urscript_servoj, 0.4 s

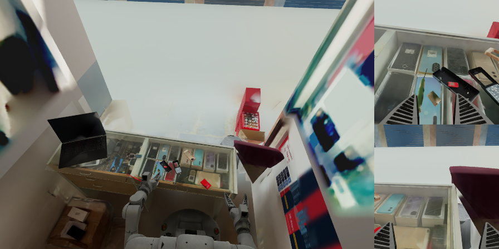R joints -143 5 8 -166 5 -25 6, 359 -262 163, 93 -1 -36, -2 -100 -1, 119. L joints 92 8 -21 -148 -23 74 -5, 501 290 82, 82 -9 -57, -4 -99 11, 52. Camera -76 35 1283, 67 3 -74, 7 -100 2
servoj([-2.4902, 0.0799, 0.1399, -2.9038, 0.0811, -0.4350, 0.1022]) # right
rq_move(2) # right
servoj([1.6012, 0.1409, -0.3594, -2.5844, -0.4015, 1.2842, -0.0884]) # left
rq_move(145) # left

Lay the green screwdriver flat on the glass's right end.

servoj([1.3534, 0.3934, -0.2481, -2.2840, -0.4865, 1.3169, -0.0374]) # left
rq_move(194) # left
